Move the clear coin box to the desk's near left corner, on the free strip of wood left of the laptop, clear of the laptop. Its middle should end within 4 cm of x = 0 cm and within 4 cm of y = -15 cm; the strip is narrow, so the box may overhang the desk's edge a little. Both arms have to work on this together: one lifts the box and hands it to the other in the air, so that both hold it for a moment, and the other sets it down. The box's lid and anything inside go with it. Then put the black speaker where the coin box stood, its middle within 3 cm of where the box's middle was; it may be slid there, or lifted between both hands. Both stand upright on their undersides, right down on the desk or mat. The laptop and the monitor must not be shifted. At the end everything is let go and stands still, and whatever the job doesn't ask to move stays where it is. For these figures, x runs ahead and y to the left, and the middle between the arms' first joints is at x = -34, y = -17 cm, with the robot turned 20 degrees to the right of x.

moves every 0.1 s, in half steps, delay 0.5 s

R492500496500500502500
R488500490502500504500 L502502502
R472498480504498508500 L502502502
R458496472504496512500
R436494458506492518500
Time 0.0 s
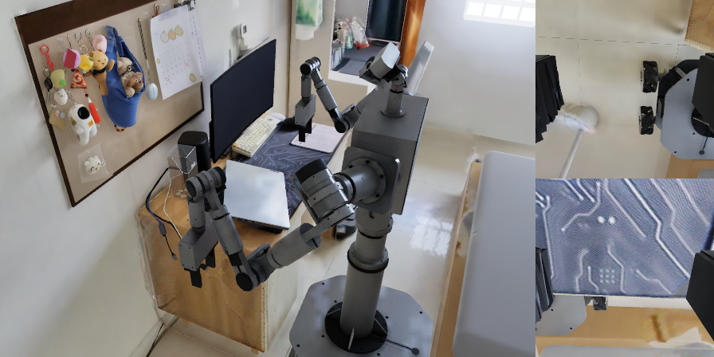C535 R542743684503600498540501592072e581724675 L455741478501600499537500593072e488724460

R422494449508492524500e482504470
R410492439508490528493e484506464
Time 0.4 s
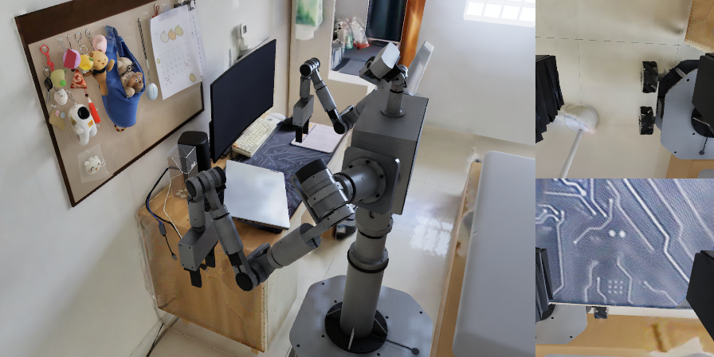C535 R537743681497600500538501592072e579724673 L455741478501600499537500593072e488724460

R398492431510490530495
R401492429510490532495
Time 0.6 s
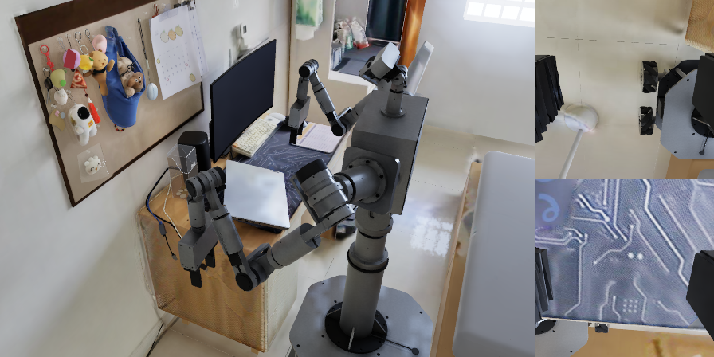C535 R529742677489599502535502594072e577725669 L455741478501600499537500593072e488724460

R402494431510490532500
R406498431510492534495
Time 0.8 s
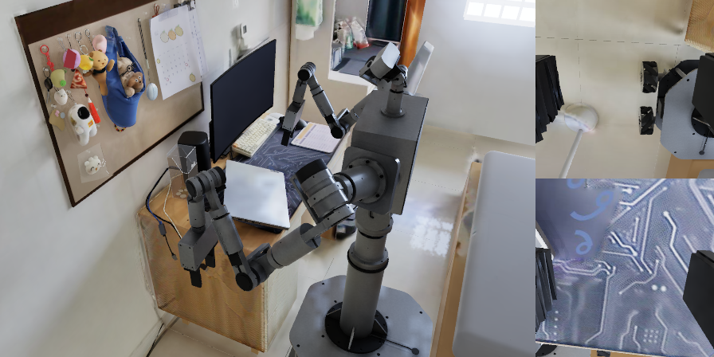C535 R519741670477597505531503595067e575726665 L455741478501600499537500593072e488724460

R408500431512496536495
R412502433512498538494e534518478
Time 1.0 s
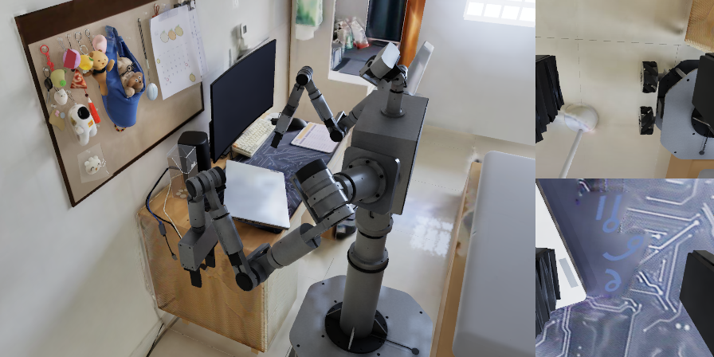C535 R507739664465593507527502596064e574727660 L455741478501600499537500593072e488724460

R414504431512500542500e534518488
R418508435514502544495
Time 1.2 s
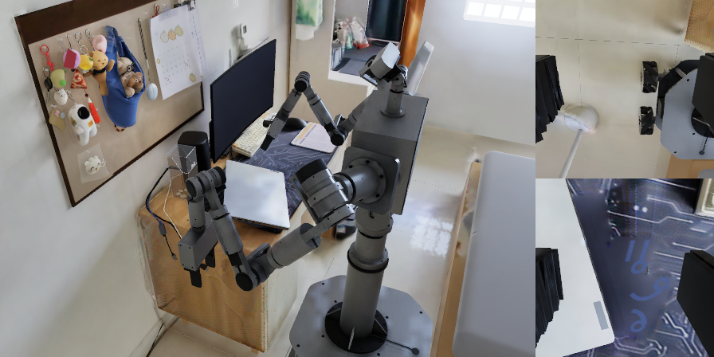C535 R496738656453588509523502597061e574728655 L455741478501600499537500593072e488724460

R422512435514504546500
R424512433512506548494
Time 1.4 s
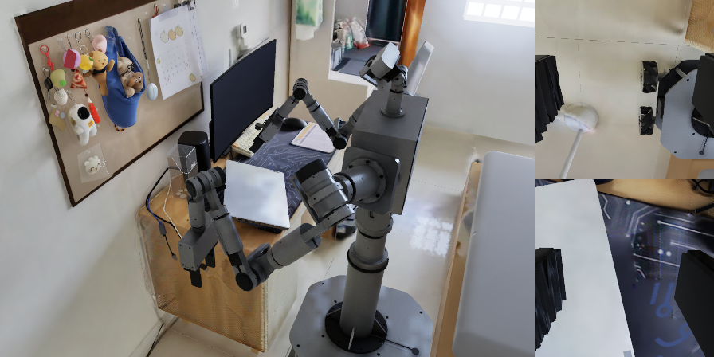C535 R485736649440579511520501598058e576730650 L455741478501600499537500593072e488724460

R424514433514508548495e498502468
R432512438514506544495e476494472
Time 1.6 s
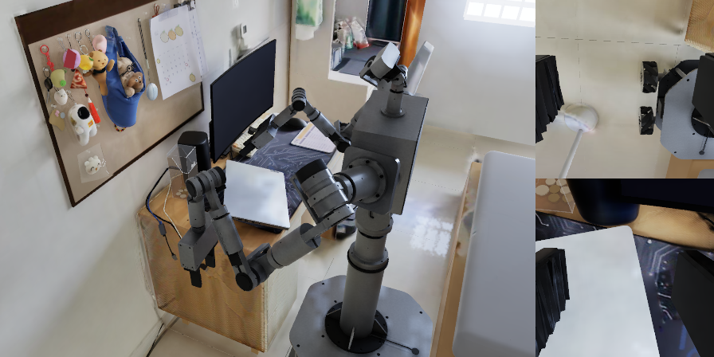C535 R475735642428568515520500598055e579731648 L455741478501600499537500593072e488724460

R436506442514504540500
R450506454510504532500
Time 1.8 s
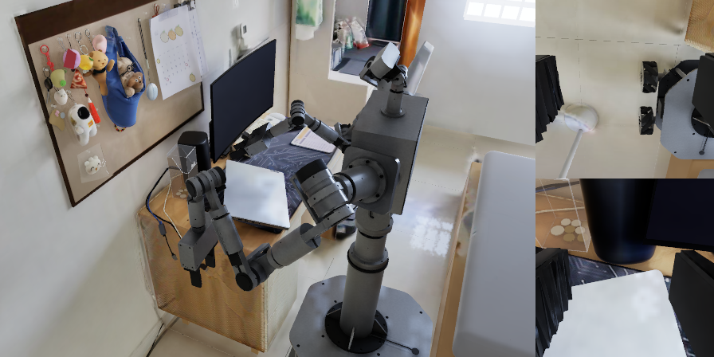C535 R465735635417553518521499598052e583733645 L455741478501600499537500593072e488724460

R460504462508504526500
R472500476506504518500e448478500
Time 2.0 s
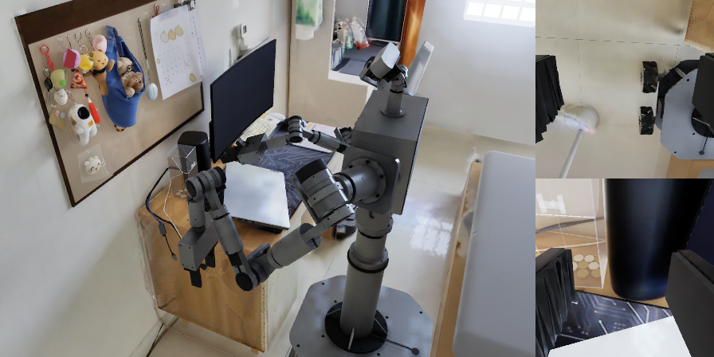C535 R457736629409536523525500597048e585734641 L455741478501600499537500593072e488724460

R482498484504500510500e456482512
R490494494502500506500
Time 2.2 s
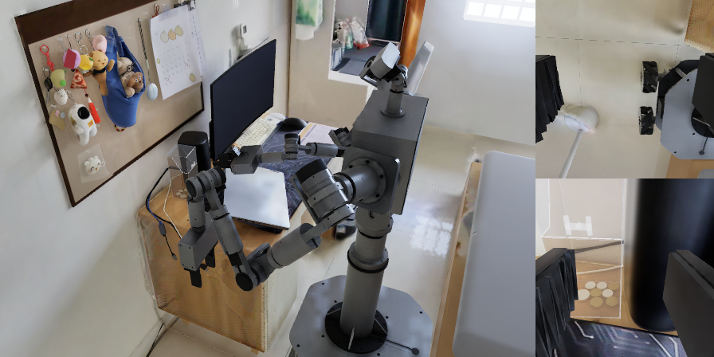C535 R450737623406519527527500596046e582733638 L455741478501600499537500593072e488724460

hold
hold
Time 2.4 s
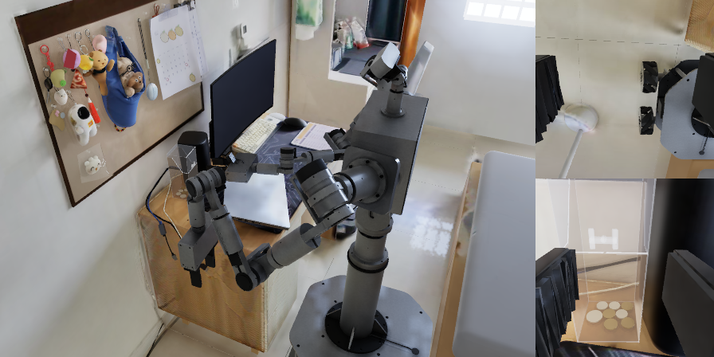C535 R445738618405508529529501596045e578731634 L455741478501600499537500593072e488724460

hold
hold
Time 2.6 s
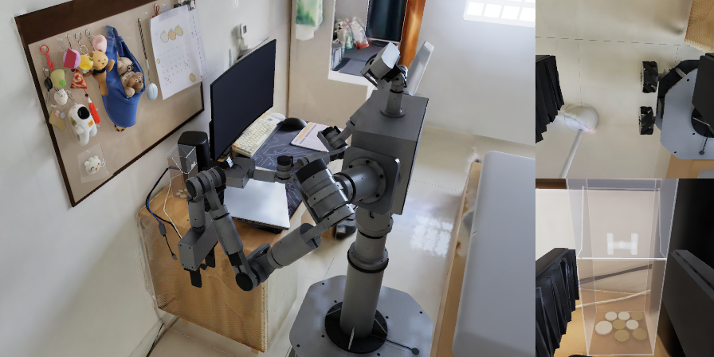C535 R442738615404502529529501596045e573729633 L455741478501600499537500593072e488724460

R494502504
R484502506
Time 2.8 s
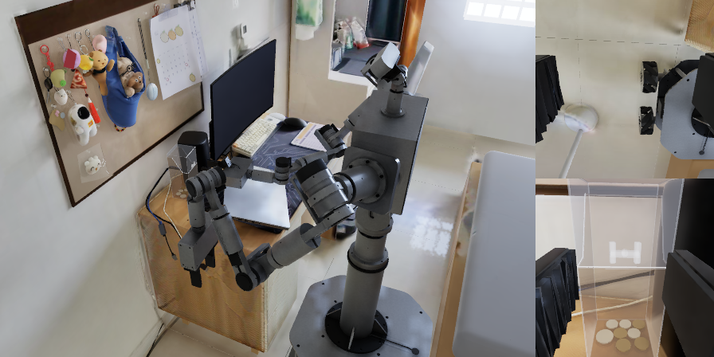C535 R441738615404500529529501596045e571728634 L455741478501600499537500593072e488724460

R466500512
R452502518502498500500e452474514
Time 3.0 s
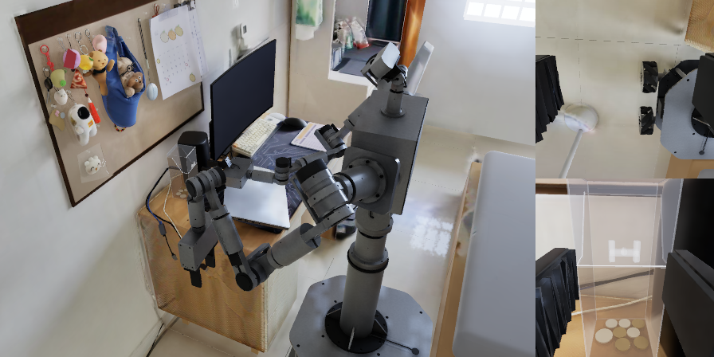C535 R441738615404500530530501596045e571728634 L455741478501600499537500593072e488724460

R454500516e454474514
R460496516
R472496508
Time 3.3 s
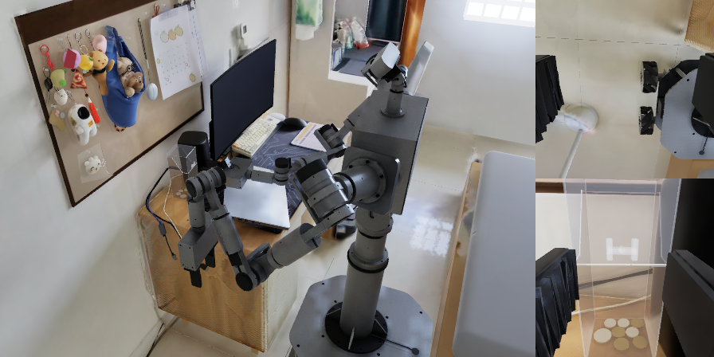C535 R440738616405501530530501595045e570728634 L455741478501600499537500593072e488724460

R482498506
R492500504
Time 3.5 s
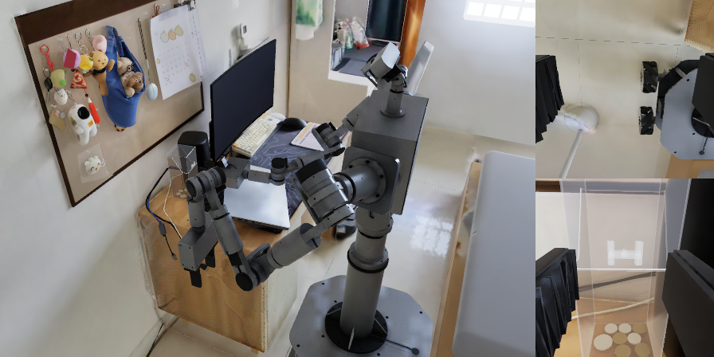C535 R437739617404501529529501596045e567726634 L455741478501600499537500593072e488724460

hold
R500500500500500500466
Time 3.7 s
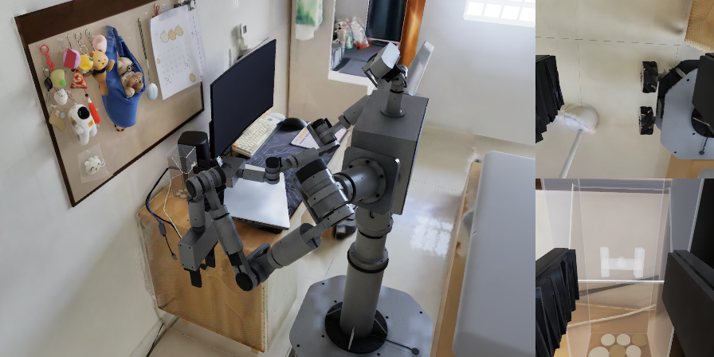C535 R432739619404500529529500596045e562724635 L455741478501600499537500593072e488724460

R500500500500500500466
R500500500500500500486
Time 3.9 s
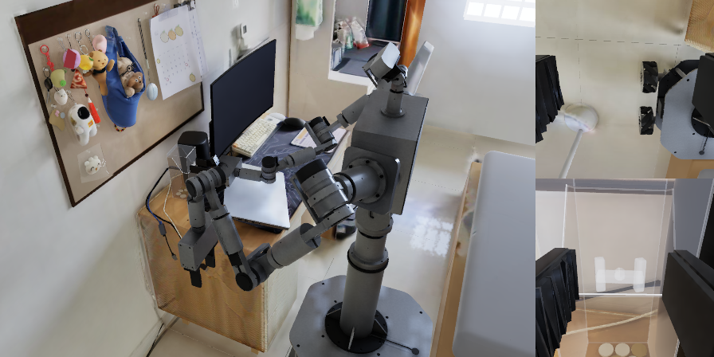C535 R429739620404500529529500596045e560722635 L455741478501600499537500593072e488724460

R500500500500500500487
R500500500500500500487
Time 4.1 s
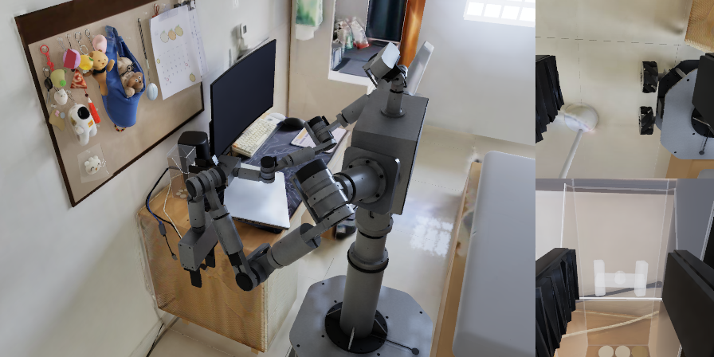C535 R429739620404500529529500596045e559721635 L455741478501600499537500593072e488724460

hold
hold
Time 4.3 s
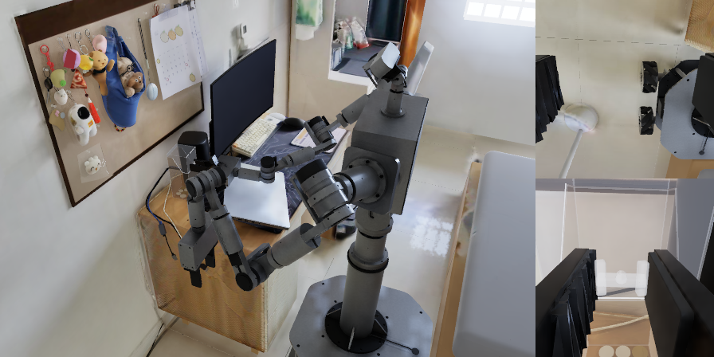C535 R429739620404500529529500596026e559721635 L455741478501600499537500593072e488724460

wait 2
R496498494500496500490 L498500508502502502500
R494500490500492500490 L494498518504504504500
R488500484498484500490 L488496536510510508500
R482500480500476500490 L482494552514516512500
R480500484500474500490 L475490574518522516490
R480500488500472500490 L467488592522524520490
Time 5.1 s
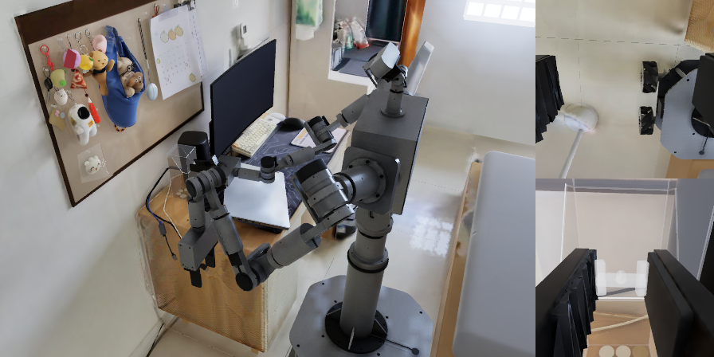C535 R428739620404500528528500596025e559721635 L455741478500600500537500593072e488724460

R482500490500472500490 L463484608528530524489e502500504
R484498492500472502490 L459484618530534526491e506504500
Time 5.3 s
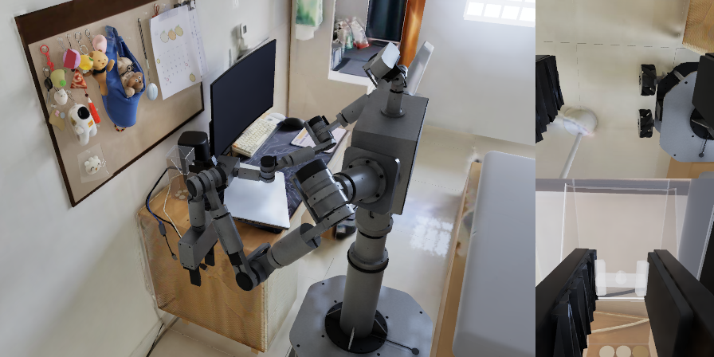C535 R427738618403500524524500597025e559722636 L454741480498600502539499592072e488724460

R490494494500476494490 L459484620530534526489
R494492498502482488490 L459484622530534526491
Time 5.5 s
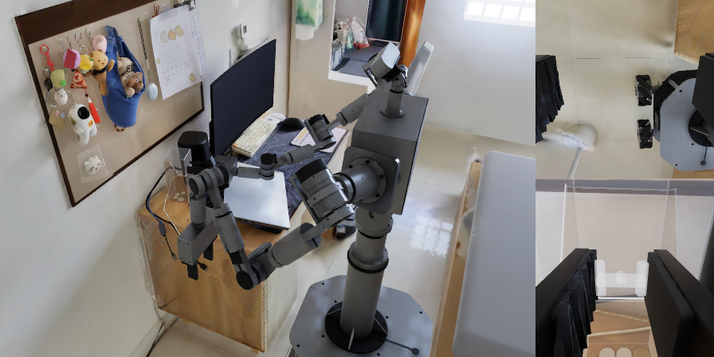C535 R425739615401500514514500599025e560722640 L451740487493599508545496589069e488725462

R504482504500492476490 L459486622530534526489
R510472506502498464490 L459486622532532526491
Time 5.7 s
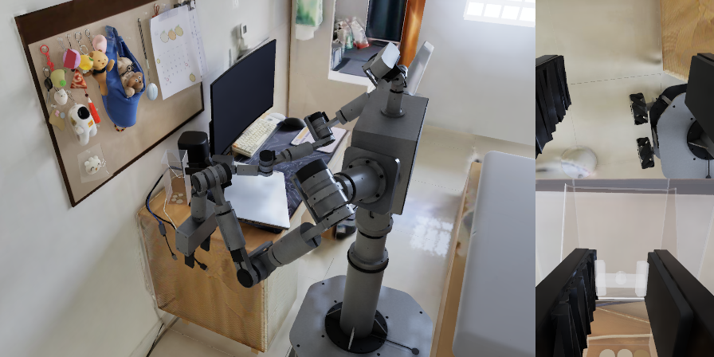C535 R423739613400500503503500600025e559722645 L447739498486597519555492583061e489725463

R514464502504498450490e435410592 L461486622532532526490
R516460498506498442490e430402565 L461484622530534526491
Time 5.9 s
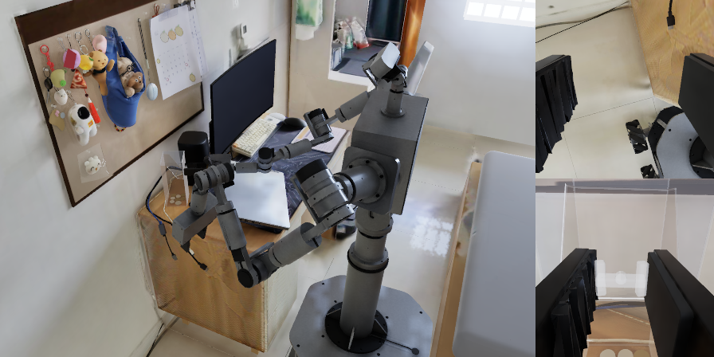C535 R422738612400501493493499600025e559721650 L442736511479592532566489574054e489725463

R514454494508496440490e430402529 L463488622528532524490e490494508
R508450494506496444490e442432480 L465490624528530522492e484488514
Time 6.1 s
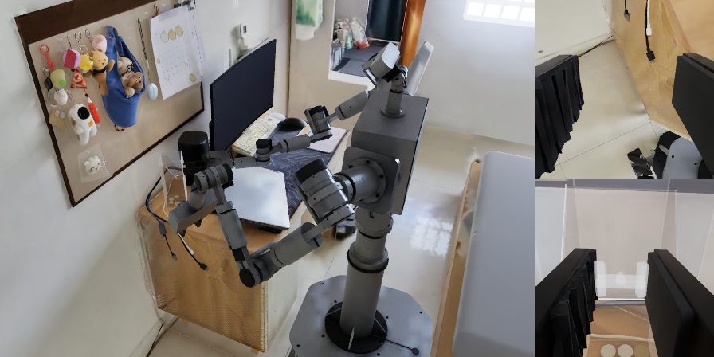C535 R422737612401506488488500599026e558720655 L437734524475585546577488563046e491726464

R498452494504498460490 L475502622526526516492
R498466494500500466490 L481506620524520512494
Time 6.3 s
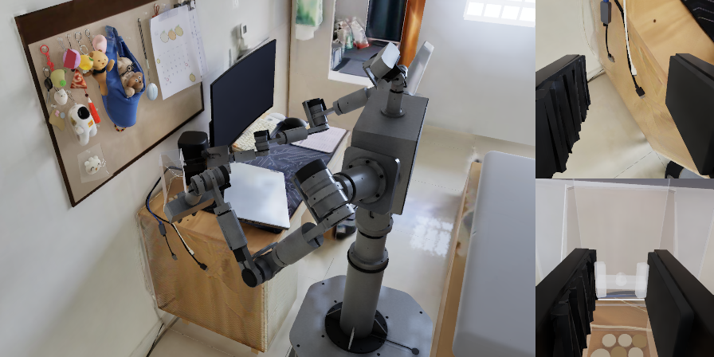C535 R422735613402517489489501599026e554714662 L433733538473576559585490551040e492726465

R498478494500500476490 L489510616520516506494
R498488490498500486490 L493514610516514502495
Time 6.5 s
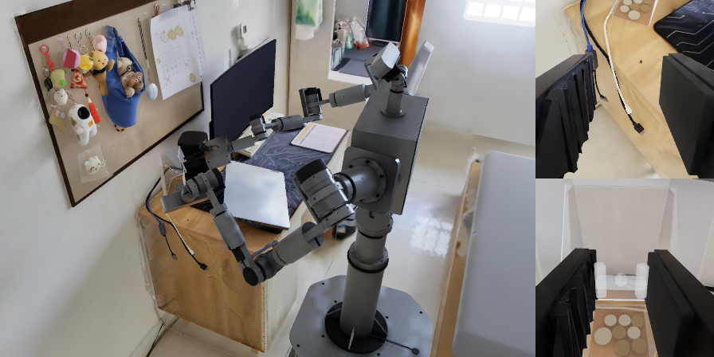C535 R423731613408537489488500599026e547706667 L429731552475566570592494539033e492726467

R500494492498500494490 L495510592512512502500e474470538
R500498494 L497508576510510502500e474470530
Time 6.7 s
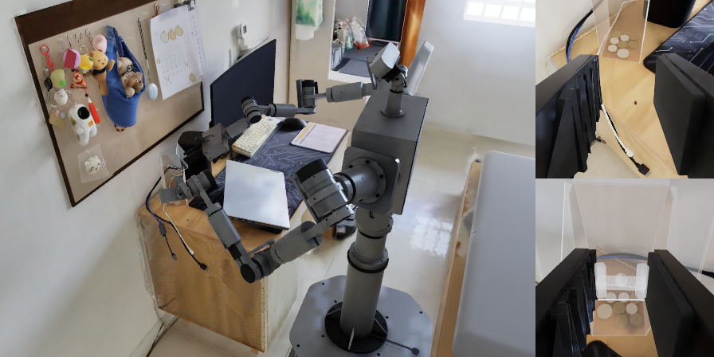C535 R424727613416554490487499599026e542700664 L425730565478557579596498528027e490725469

L496506550508506502500
L498502532504504500500
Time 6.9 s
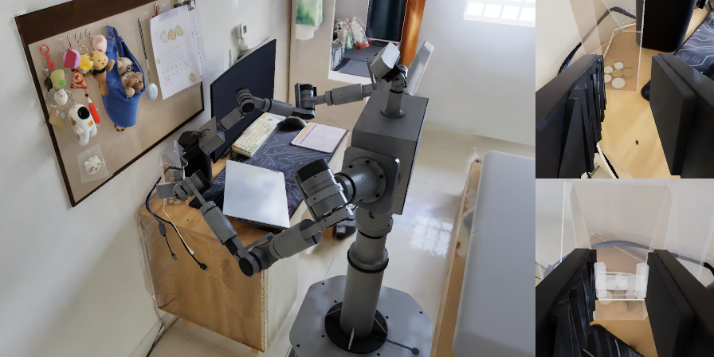C535 R424724614423564491488499599025e540699654 L423731577481549585598500522023e489723474

Re504506484 L500502514
Re504506484 L500500504
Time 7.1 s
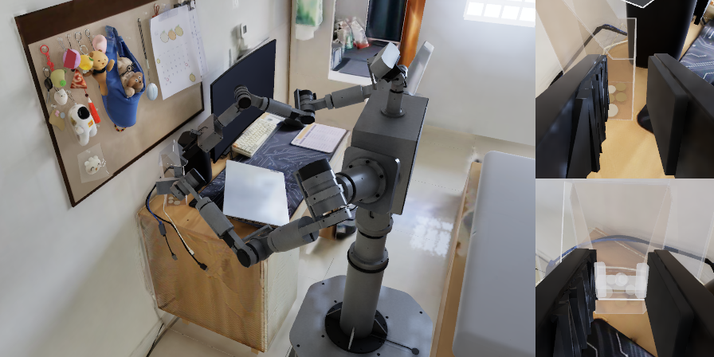C535 R424723613426567491487499599025e540699648 L422733588485544589599500517021e487720479

hold
hold
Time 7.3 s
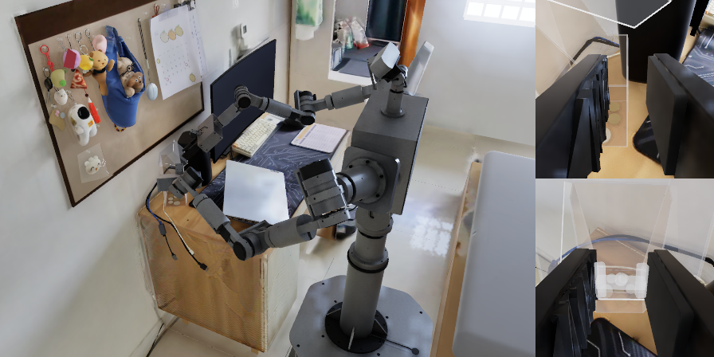C535 R424723613426567491487500599025e540699647 L422734595488541591599500513020e485718482

hold
hold
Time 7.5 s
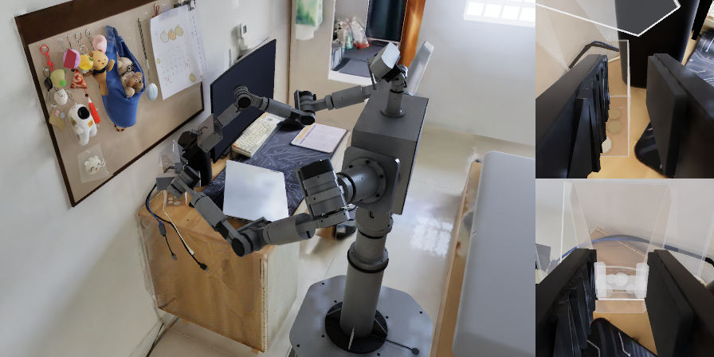C535 R424723613426567491488500599025e540700646 L421734598489540591599500512020e484716484

hold
hold
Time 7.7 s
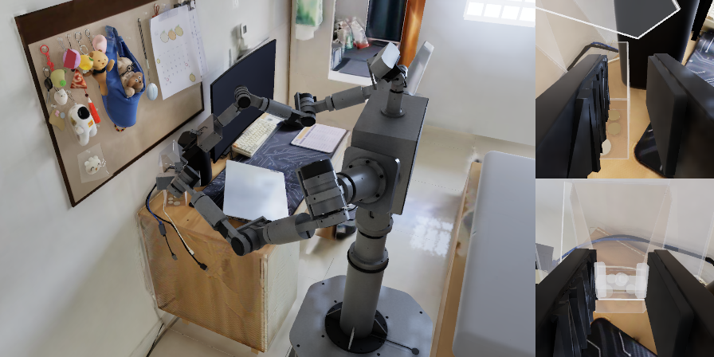C535 R424723613426567491487500599025e540700645 L421734598489540591599500512020e484716484

hold
L502502506
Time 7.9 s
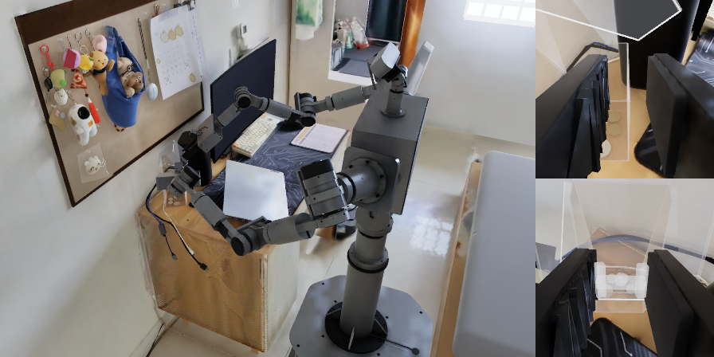C535 R424723613426567491488500599025e540700645 L421734598489540591599500512020e484716484

L502506512
L502512522
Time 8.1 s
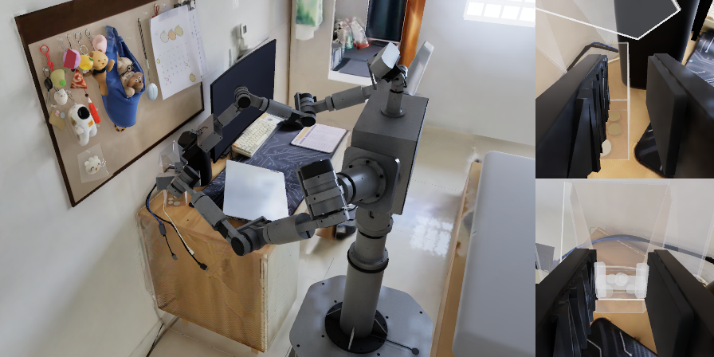C535 R424723613426567491488500599025e540700645 L421734598489540591599500512020e484716484

L500516530
L498516534
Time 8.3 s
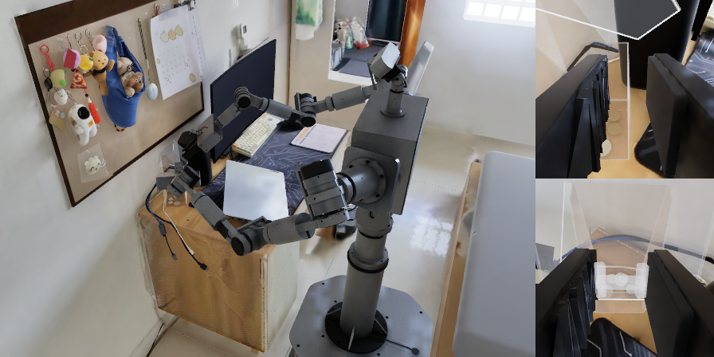C535 R424723613426567491488500599025e540700645 L421734598489540591599500512020e484716484

L498514534
L498514534e486478516
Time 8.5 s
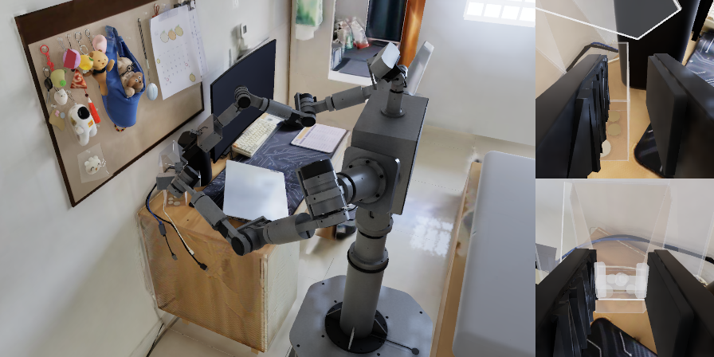C535 R424723613426567491488500599025e540700645 L421734599489540591599500512020e484716484

L498514534e484474518
L496518524500500500494
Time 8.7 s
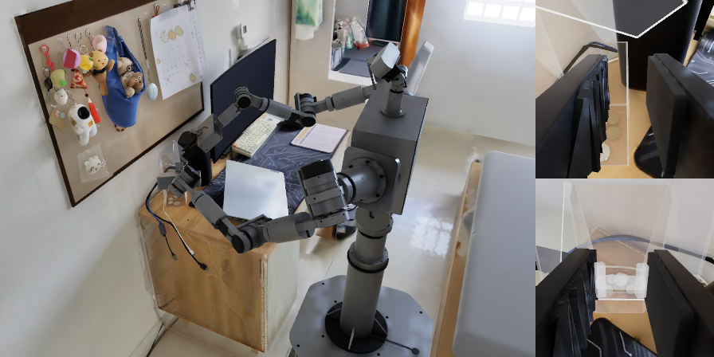C535 R424723613426567491488500599025e540700645 L421736601489540591599500512020e484715486

L498518516500500500494
L500516508500500500495
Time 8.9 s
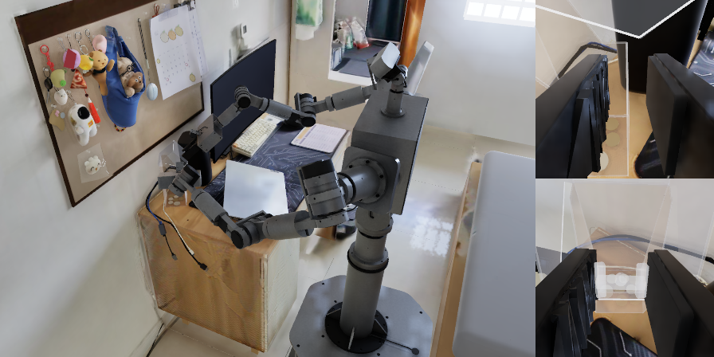C535 R424723613426567491488500599025e540700645 L421738605489540591599500512020e483713489

L500512504
L500508500
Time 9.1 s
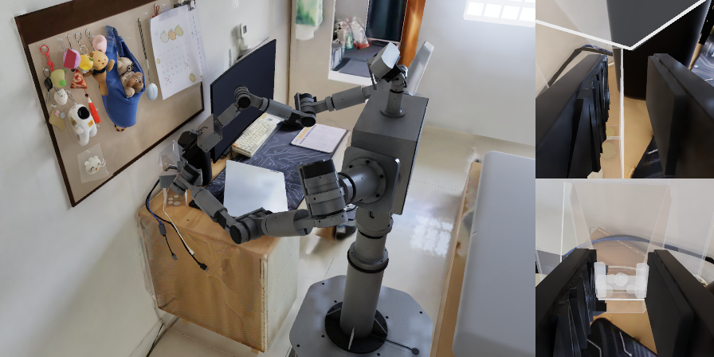C535 R424723613426567491488500599025e540700645 L421739609489539591599500512020e482711491

hold
L500502500500500500487
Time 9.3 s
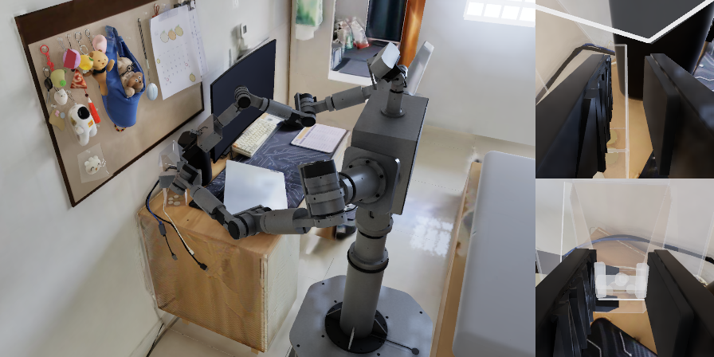C535 R424723613426567491488500599025e540700645 L420741611489540591599500512016e481709493

L500502500500500500487
hold
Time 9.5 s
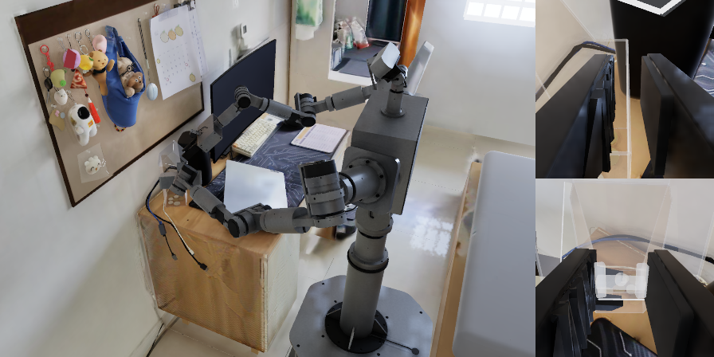C535 R424723613426567491488500599025e540700645 L420742611488539591599501512014e481708494

hold
hold
